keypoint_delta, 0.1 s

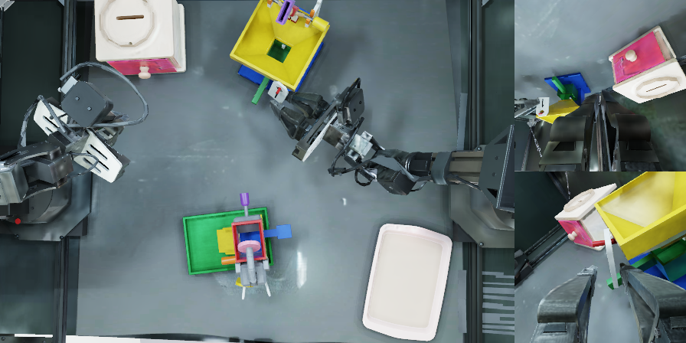R 19 768 169, -81 8 59, 55 46 70, 20. L -247 673 118, 35 79 50, -77 -6 63, 0. Camera 876, -3 100 5, 100 3 0

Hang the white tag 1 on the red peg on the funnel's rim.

R500500500498498497502502503 L500500500496500503503500497
